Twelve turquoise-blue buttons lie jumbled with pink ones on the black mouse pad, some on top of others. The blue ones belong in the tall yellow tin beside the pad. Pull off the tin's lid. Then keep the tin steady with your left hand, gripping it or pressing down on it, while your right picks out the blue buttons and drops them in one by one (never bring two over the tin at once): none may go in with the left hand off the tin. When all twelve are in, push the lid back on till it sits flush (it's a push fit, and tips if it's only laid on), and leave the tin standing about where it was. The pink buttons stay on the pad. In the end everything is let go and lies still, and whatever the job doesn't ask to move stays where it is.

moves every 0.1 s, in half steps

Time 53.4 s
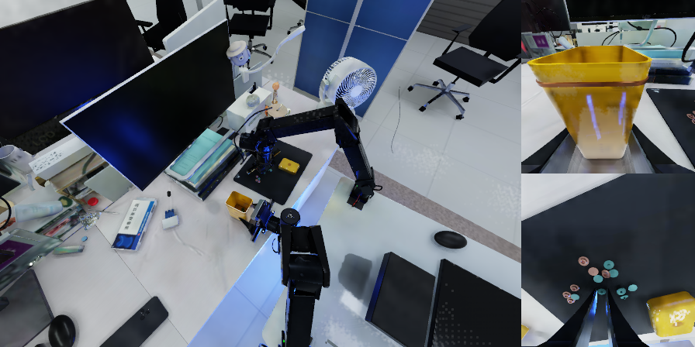C558 R506682361504600500578497563012 L483672316411512544544499590058

R502508501500500497492 L502512501496504499490
R502506501 L502512501494504498490
R502506501 L502512501493504499490
R502506501 L503514503493504499490
R500466497 L502512501496504499490
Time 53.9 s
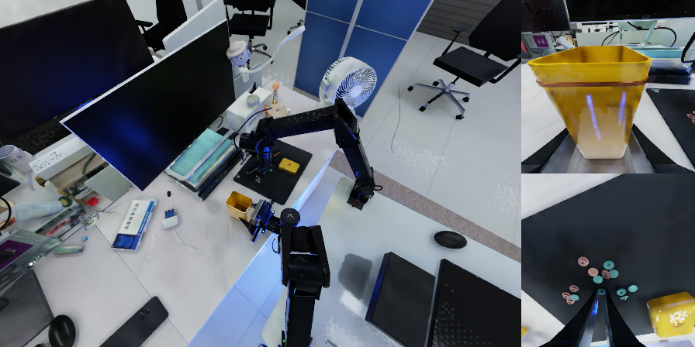C558 R506681361505600500577497563010 L483672316411513544544499590058

R498428493 L503512503496506499490
R499444494 L503512503496506499490
R505478497 L503512500494504501490
R507502501 L503512500494504501490
R504504501 L502512501496504499490
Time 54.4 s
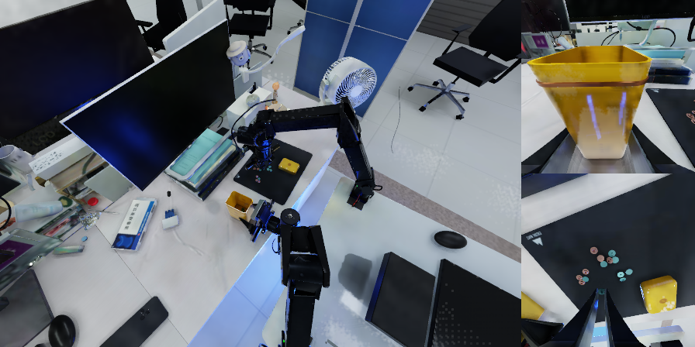C558 R505673360504600500577497564010 L483672316411512544545499589058

R504504501 L502512501494504498490
R503504503 L503512503494504498490
L502514501493504499490
L503514500494504501490
L503512500494504501490
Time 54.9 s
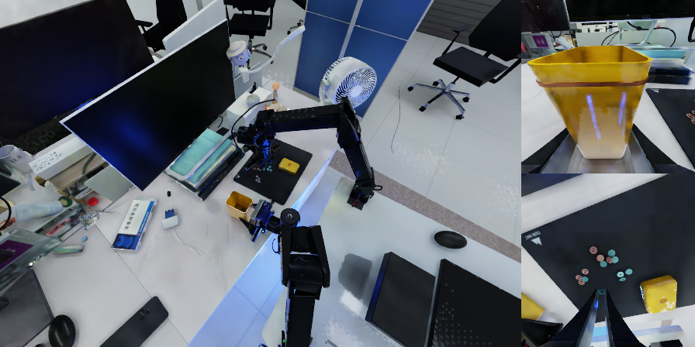C558 R505673360505600500577496564010 L483672316411512544544499590058

L503512503496504499490
L502512501496504499490
L502512501493504499490
L503512503493504499490
L503514503493504499490
L503512503496504499490
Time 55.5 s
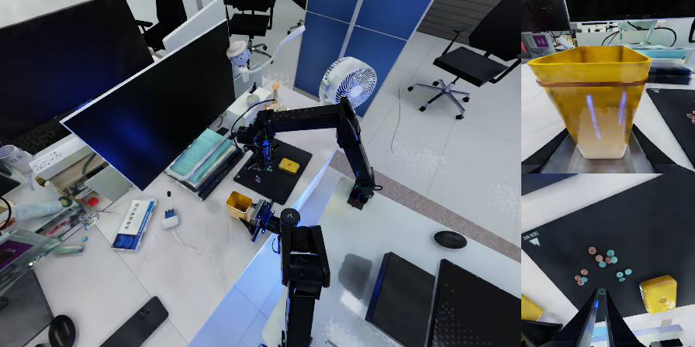C558 R505673360505600500577496563010 L483672316411512544544499590058

L502512501496504499490
R487478474498508506490 L502512501494506501490
R476458450496516512490 L503512503493506499490
R465438423493520518490 L503512503496504499490
R461426414492524519490 L502514501494504498490
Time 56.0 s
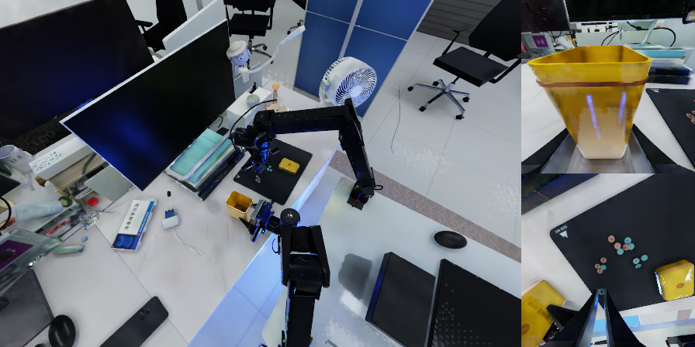C558 R500666350498600498583503556010 L483672316411512544545499590058

R460424416492528519490 L502512501493504499490
R464428417491530518490 L503512503493504499490
R468442425492526516490 L503512500494504501490
R469454431493522515490 L503512500494504501490
R471464438493520515490 L503512503496504499490
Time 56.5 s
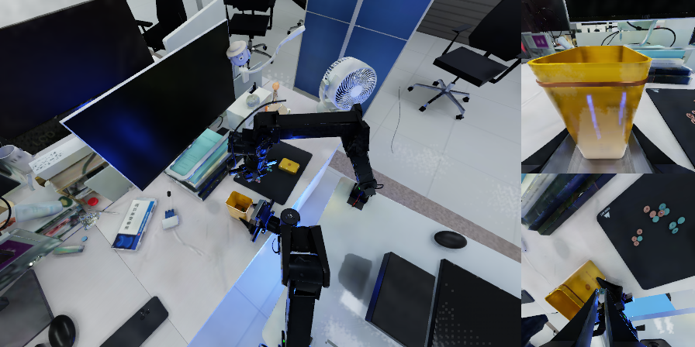C558 R490652332484599494591517539010 L483672316411512544545499590058

R469478436494520513490 L502512501496504499490
R466490434494520513490 L502512501493504499490
R463494434496520515490 L503512503493504499490
R466498444496518512490 L502514501493504499490
R468500454496516512490 L502512501494504501490
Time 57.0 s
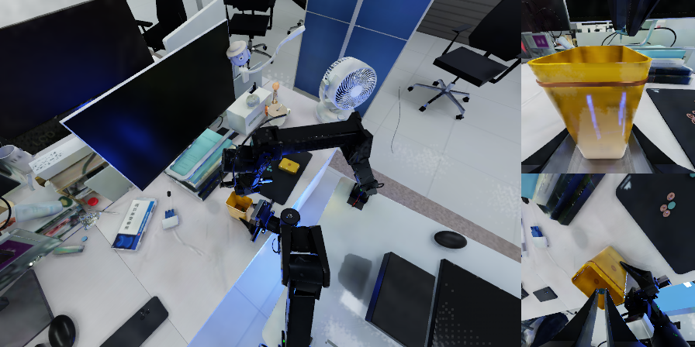C558 R483650317475597493593526525010 L483672316411512544544499590058

R480502476498510509514 L503512503496504499490
R489498491501504506514 L503512503496504499490
R494498501502502504511 L503512503493504499490
R496498502 L502512501493504499490
R497498500 L502514501493506499490
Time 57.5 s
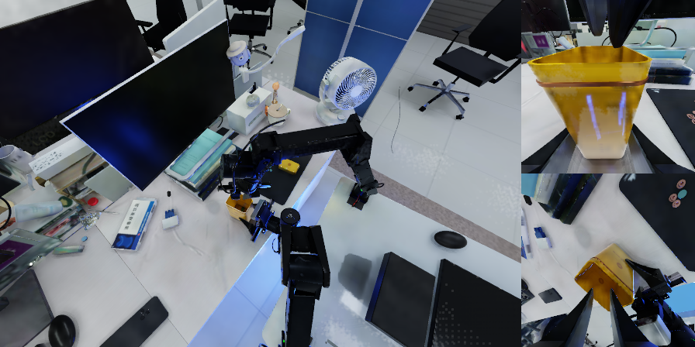C558 R482651315473596494593528522023 L483672316411512544544499590058

R496494499 L504512501494506501490
R496492499 L503512500494504501490
R508490519501508496500 L502512501494504498490
R517488539500516490500 L502512501494504498490
R529494560499524482500 L503514503493504499490
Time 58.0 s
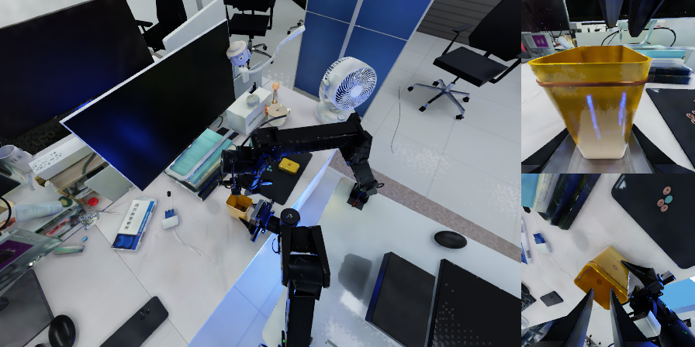C558 R483649319476597495596524516023 L483672316411513544545499590058

R537500569500528477500 L502514501494504501490
R530502545498520483500 L502512501494504501490
R530504542498520483500 L503512503496504499490
R531508551498524480500 L503512503494504498490
R524508543500520484500 L502512501493504499490
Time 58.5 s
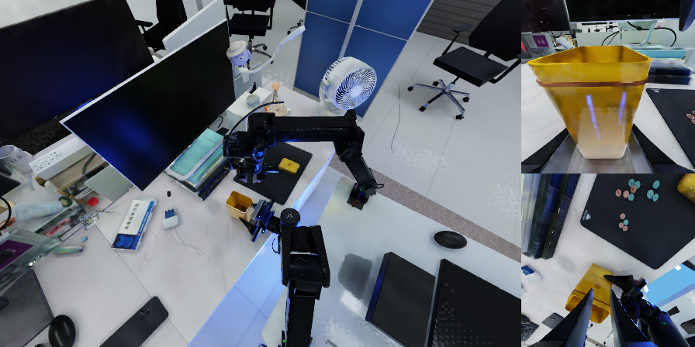C558 R490650333491600498600509496023 L483672316411513544544499590058

R529516544501520483500 L503514500493504499490
R531522548499522482500 L503512500494504501490
R524520540500518484500 L502512501494504501490
R526528541500516487500 L502512501496504499490
R528536541499512489500 L503512503496504499490
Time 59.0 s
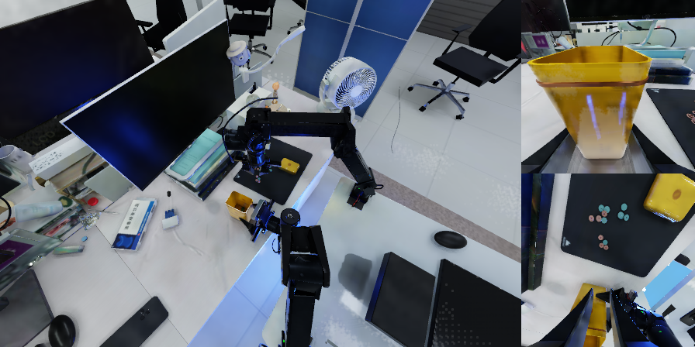C558 R497657343504600498598495482023 L483672316411512544544499590058

R519524534499510494500 L503512503493504499490
R515520538 L502512501493504499490
R520528542 L502512501493506499490
R514522534 L502514501493506499490
R514522540 L502512501494504501490
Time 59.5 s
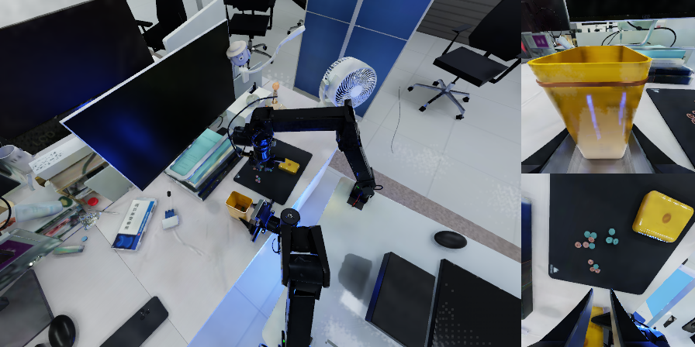C558 R502664353507600497597493477023 L483672316411513544544499590058

R518528541 L503512500494504501490
R515522535 L502512501496504499490
R512520533 L503512503494504498490
R511518527 L503512503493504499490
R513518529 L502514501493504499490
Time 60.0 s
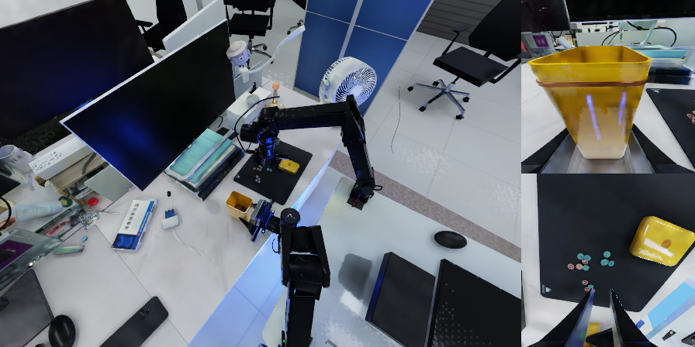C558 R507671361506600497597493477023 L483672316411513544544499590058

R510514526 L502512501494504501490
R506510521 L503512503494504501490
R504508514 L503512503494506501490
R504506511 L502512501494504498490
R505504509 L502512501494504498490
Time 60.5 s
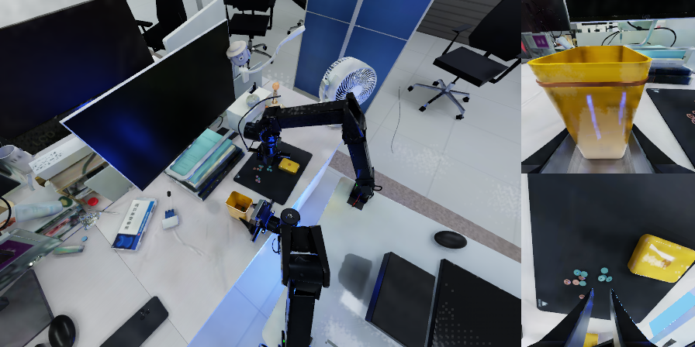C558 R509674366506600497597494477023 L483672316411513544544499590058

R505504509 L503514500493504499490
R504504511 L503514500494504501490
R502504510 L502512501494504501490
R502500504 L503512503496504499490
L503512503496504499490
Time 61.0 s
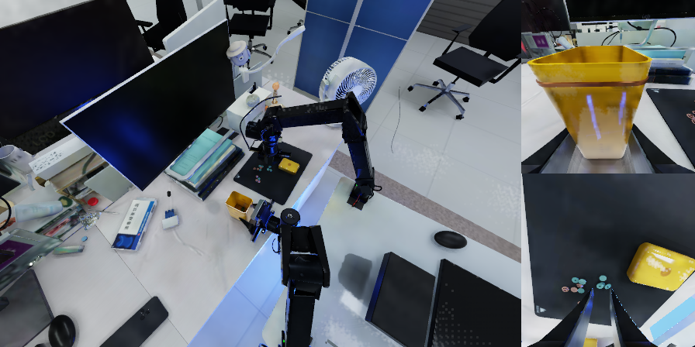C558 R510676368506600497597494477023 L483672316411512544544499590058

R498496499 L502512501493504499490
R498496499 L502512501493504499490
R498496499 L503514503493506499490
R498496499 L503512503496506499490
R498496499 L502512501494504501490
R498496499 L502512501494504501490
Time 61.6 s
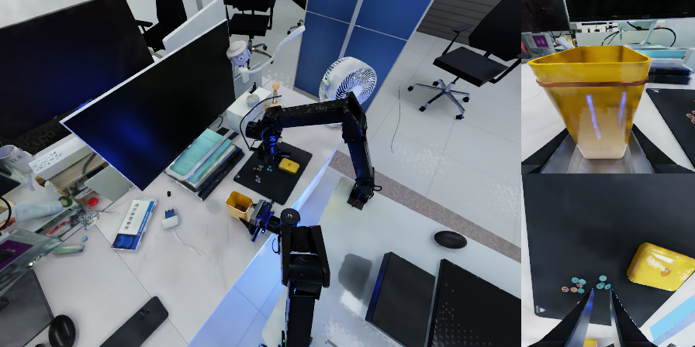C558 R510676368505600497597494477023 L483672316411512544544499590058

R498496499 L502512501496504499490
R500496500 L503512503494504498490
L503512503494504498490
L503514500493504499490
L503514500494504501490
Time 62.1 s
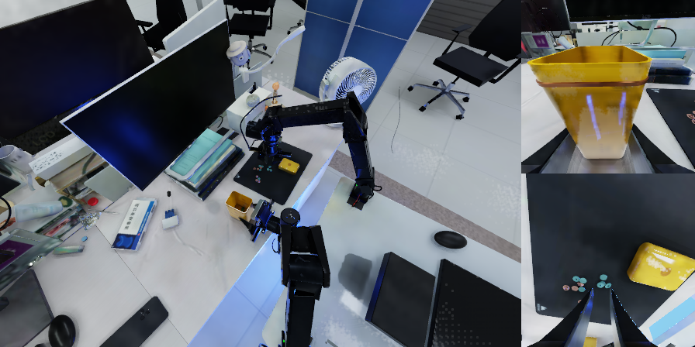C558 R509675368505600497597495478023 L483672316411513544544499590058

L502512501494504501490
L503512503496504499490
L503512503494504498490
L502512501493504499490
L502514501493506499490
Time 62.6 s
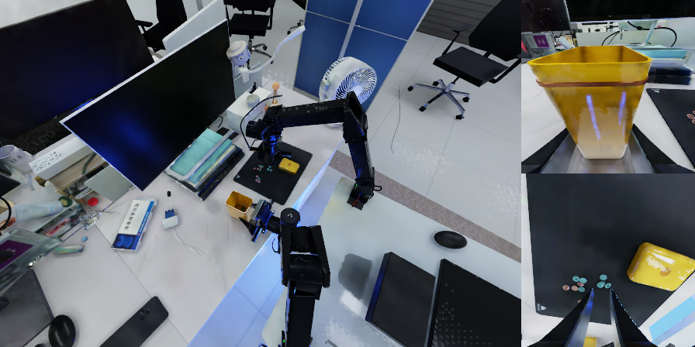C558 R510675368505600497597495478023 L483672316411513544544499590058

L502512501494506501490
L503512500494504501490
L502512501496504499490
L503512503494504498490
R502524504 L503512503494504498490
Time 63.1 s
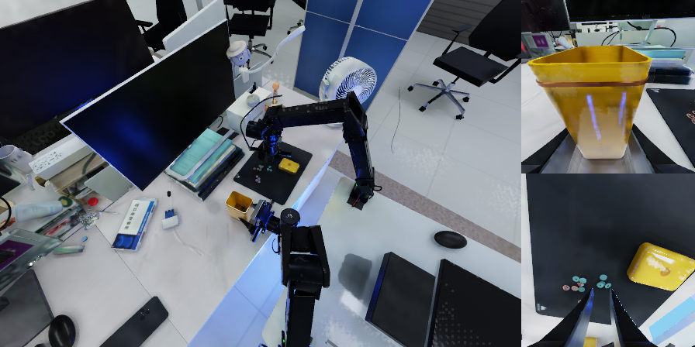C558 R510676368505600497597495478023 L483672316411513544544499590058

R504546508 L503514500493504499490
R502538507 L503512500494504501490
R497524503 L503512503494504501490
R497518500 L503512503494504501490
R498516499500498497482 L502512501494504501490
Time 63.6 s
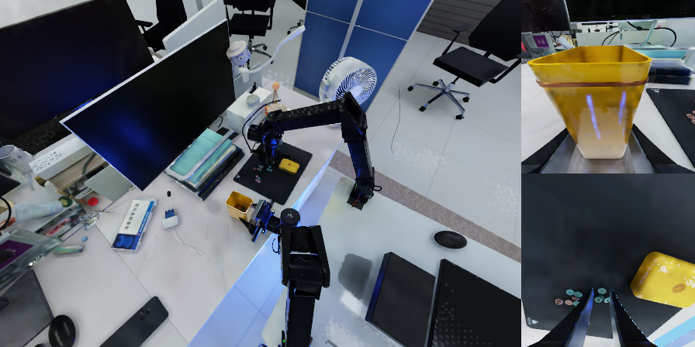C558 R510681369504600497597496478018 L483672316411512544544499590058

R501510498500498497482 L502512501494504498490
R501506498500498497493 L503512503494506498490
R501504498 L503514503493506499490
R501504498 L502512501494504501490
R501504498 L502512501494504501490
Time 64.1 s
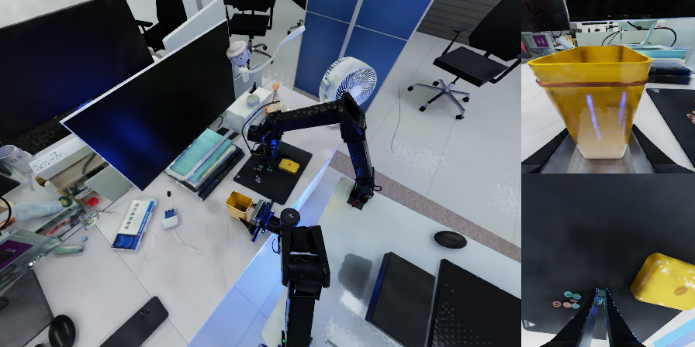C558 R510682369504600497598495479009 L483672316411513544544499590058

R499466494 L503512503494504501490
R496426492 L503512503496504499490
R499442492 L503512503496504499490
R504476495 L503512503493504499490
R507500498 L503512503493506499490
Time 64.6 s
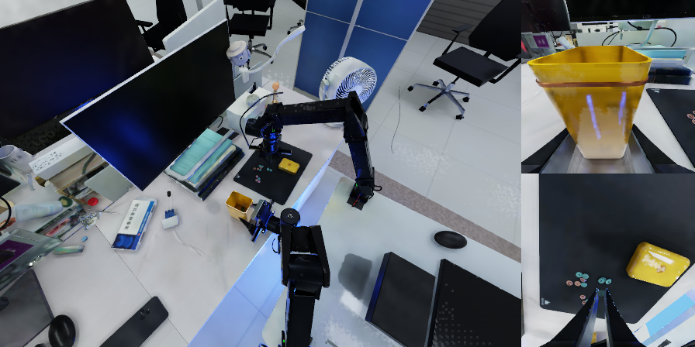C558 R509673368505600497598495480009 L483672316411512544544499590058

L502514501493506499490
L502512501494504501490
L503512503494504501490
L503512503496504499490
L503512503494506498490
